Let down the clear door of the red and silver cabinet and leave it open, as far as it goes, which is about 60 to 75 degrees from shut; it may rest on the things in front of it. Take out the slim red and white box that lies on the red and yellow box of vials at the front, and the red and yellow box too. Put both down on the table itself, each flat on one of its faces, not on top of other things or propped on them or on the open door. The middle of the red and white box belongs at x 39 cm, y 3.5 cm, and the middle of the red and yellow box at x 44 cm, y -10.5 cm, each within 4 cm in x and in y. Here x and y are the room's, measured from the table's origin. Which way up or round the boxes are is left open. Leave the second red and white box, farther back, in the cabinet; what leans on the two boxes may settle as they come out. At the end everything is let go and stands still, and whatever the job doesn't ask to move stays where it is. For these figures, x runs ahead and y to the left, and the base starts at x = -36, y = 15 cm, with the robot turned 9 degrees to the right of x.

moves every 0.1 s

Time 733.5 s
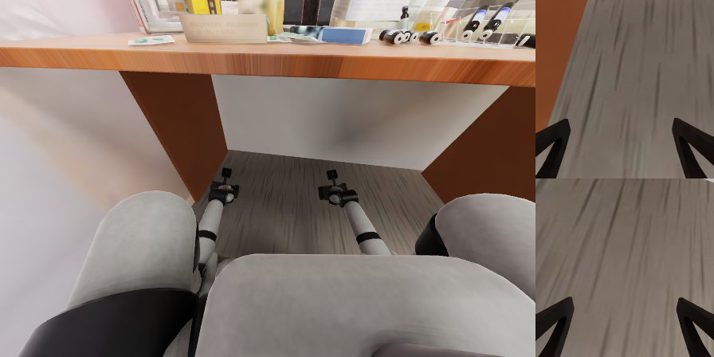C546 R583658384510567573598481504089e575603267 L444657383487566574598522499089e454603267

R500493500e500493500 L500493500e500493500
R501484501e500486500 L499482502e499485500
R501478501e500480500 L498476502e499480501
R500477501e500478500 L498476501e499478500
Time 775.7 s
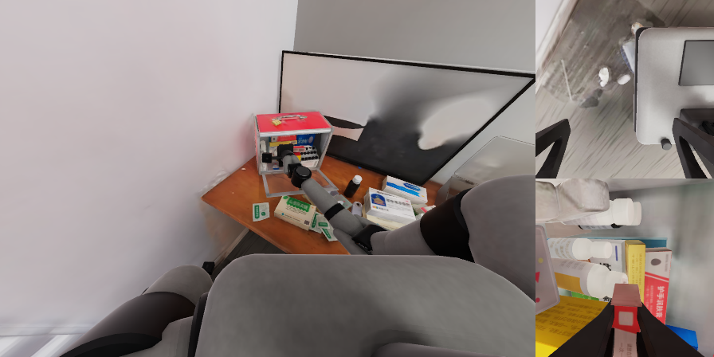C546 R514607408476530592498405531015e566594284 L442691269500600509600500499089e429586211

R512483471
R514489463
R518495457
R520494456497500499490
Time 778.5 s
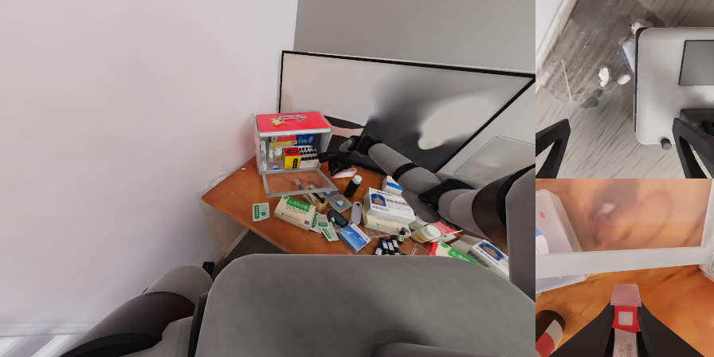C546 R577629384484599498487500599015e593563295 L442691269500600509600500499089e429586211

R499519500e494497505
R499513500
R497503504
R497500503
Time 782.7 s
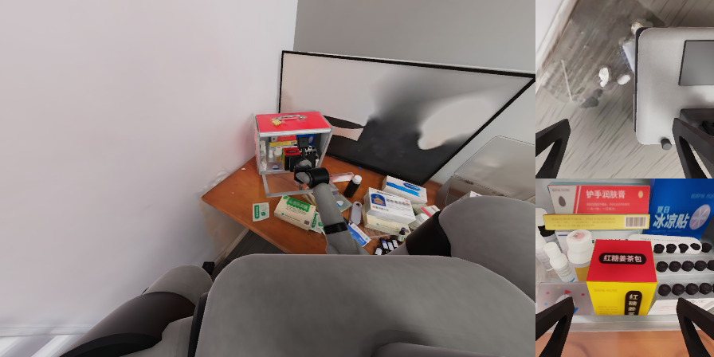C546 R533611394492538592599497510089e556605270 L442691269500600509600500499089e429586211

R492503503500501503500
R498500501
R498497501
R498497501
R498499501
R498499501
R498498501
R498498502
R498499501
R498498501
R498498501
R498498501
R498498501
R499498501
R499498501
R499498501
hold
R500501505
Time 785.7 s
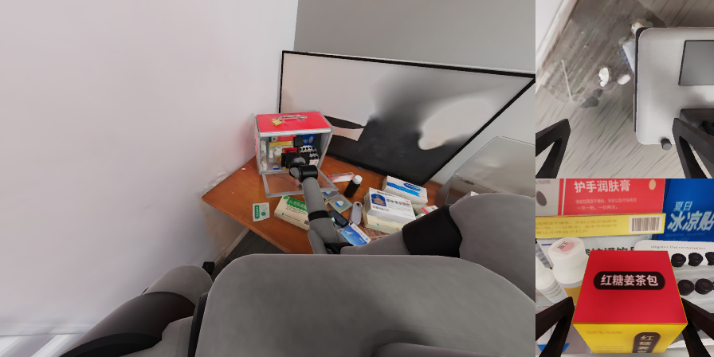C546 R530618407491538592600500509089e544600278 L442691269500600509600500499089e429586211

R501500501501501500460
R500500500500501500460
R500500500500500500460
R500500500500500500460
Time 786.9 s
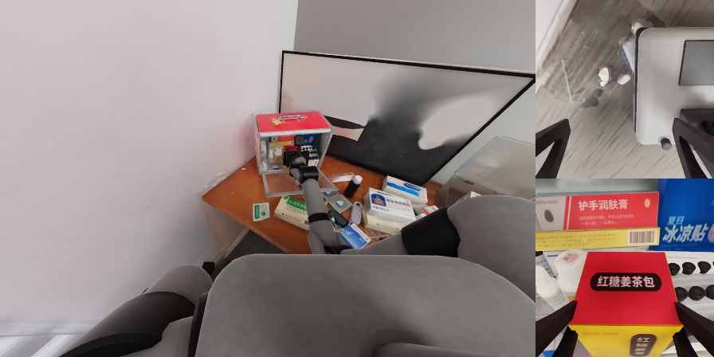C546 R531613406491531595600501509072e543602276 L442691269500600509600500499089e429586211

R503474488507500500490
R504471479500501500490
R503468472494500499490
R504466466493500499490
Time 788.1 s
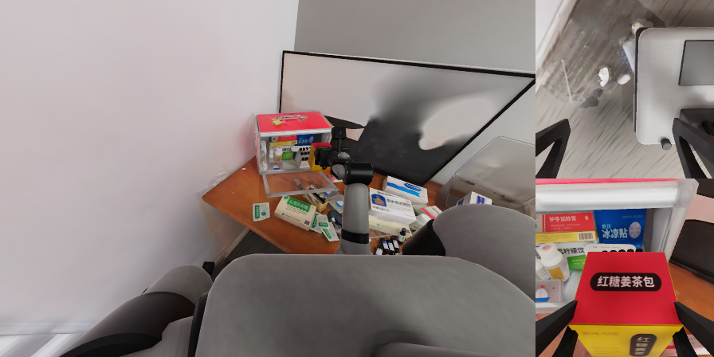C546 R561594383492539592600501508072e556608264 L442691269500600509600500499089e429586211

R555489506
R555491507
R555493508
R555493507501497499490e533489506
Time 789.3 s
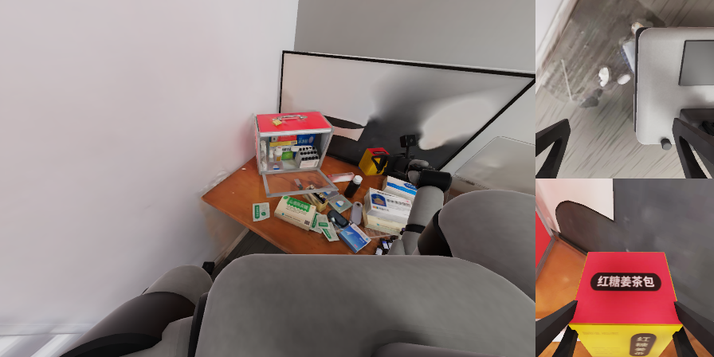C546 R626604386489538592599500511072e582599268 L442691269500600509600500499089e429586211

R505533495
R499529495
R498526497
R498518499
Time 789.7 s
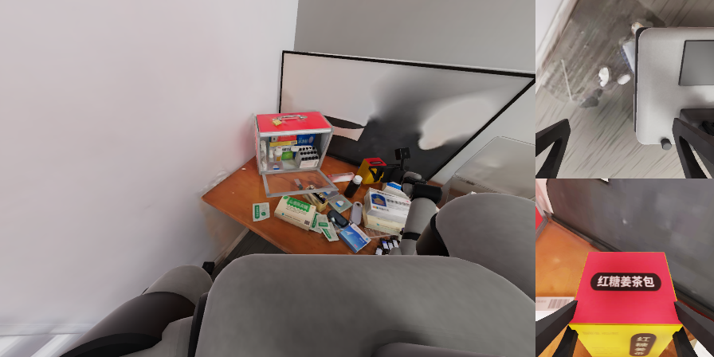C546 R627617383488539592599500512072e581601266 L442691269500600509600500499089e429586211

R498512500
R499502501
hold
R499500501500500500519
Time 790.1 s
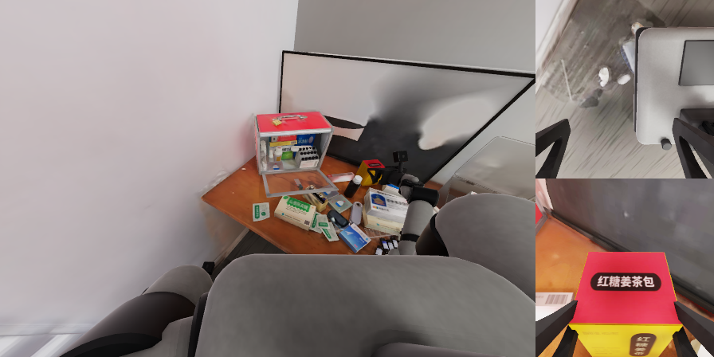C546 R627618383488538592599500513072e581601265 L442691269500600509600500499089e429586211

R499500501500500500519
R499500501500500500516
hold
hold
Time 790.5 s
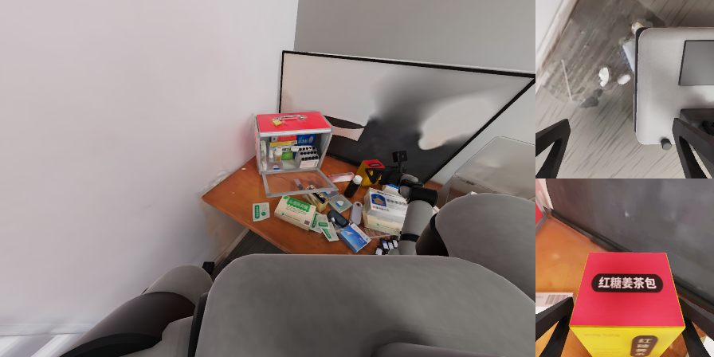C546 R626619384488538592599500513089e581601265 L442691269500600509600500499089e429586210

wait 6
R501490491
R503482483
R503472479
R502473478
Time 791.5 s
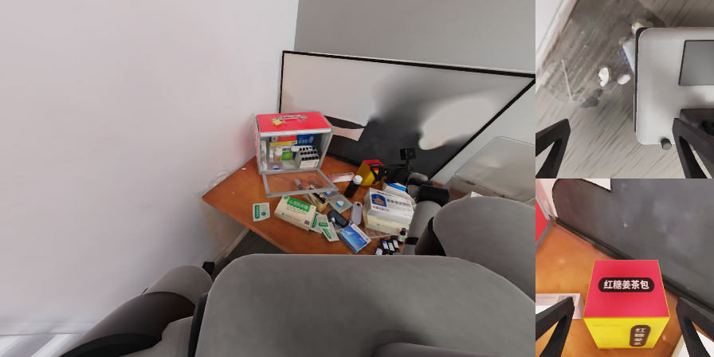C546 R627611378489537592599500512089e581602262 L442691269500600509600500499089e429586211

R501467481
R501462483
R500456485
R500453486
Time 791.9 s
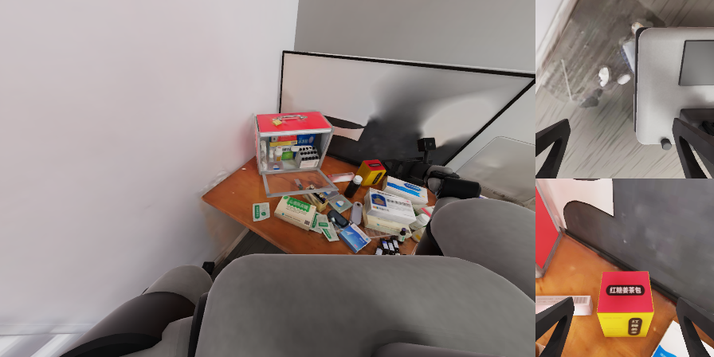C546 R628596372489538592599501512089e583602260 L442691269500600509600500499089e429586211

R500471492
R498488498
R497498499
R497501499
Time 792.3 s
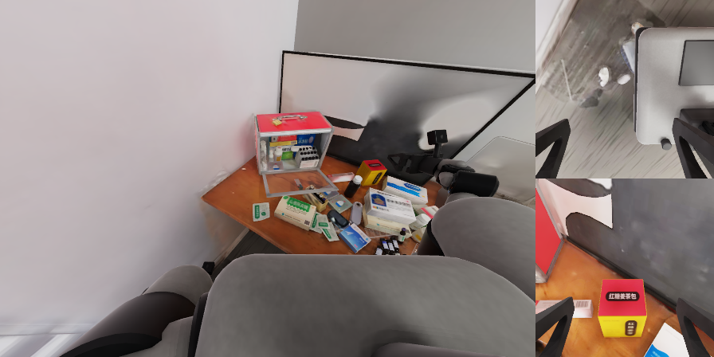C546 R629590371490537592599499511089e585600260 L442691269500600509600500499089e429586210

R497501499
R497500499
R498500499
R498500499
R497500499
R497500499
R497500499
R497500499
R498500499
hold
R498500499
R498500499
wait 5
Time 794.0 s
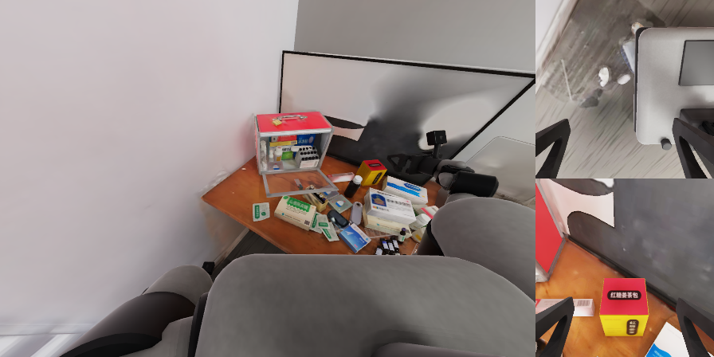C546 R629590370489537592599500512089e585601260 L442691269500600509600500499089e429586210

hold
hold
hold
hold
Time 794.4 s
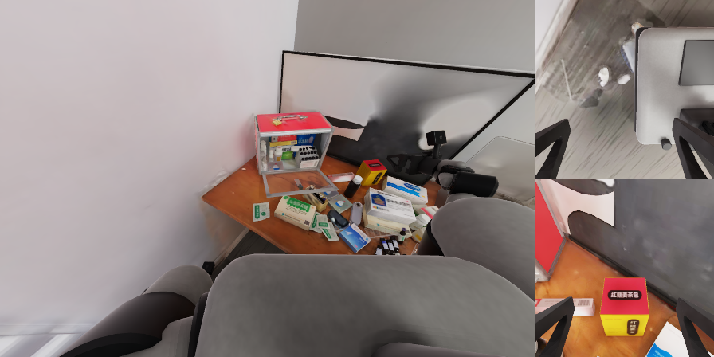C546 R628590370489537592599500512089e585601260 L442691269500600509600500499089e429586210

hold
hold
hold
hold
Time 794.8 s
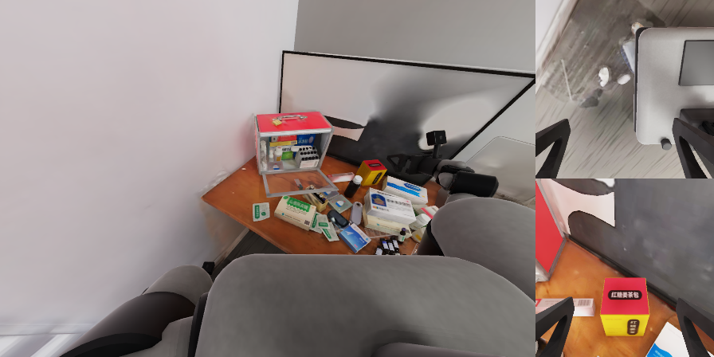C546 R628590370489537592599500512089e585601260 L442691269500600509600500499089e429586210

hold
hold
hold
hold
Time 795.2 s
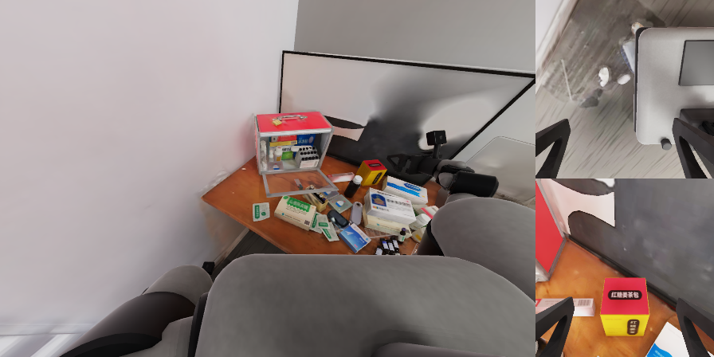C546 R628590370489537592599500512089e585601260 L442691269500600509600500499089e429586210

done
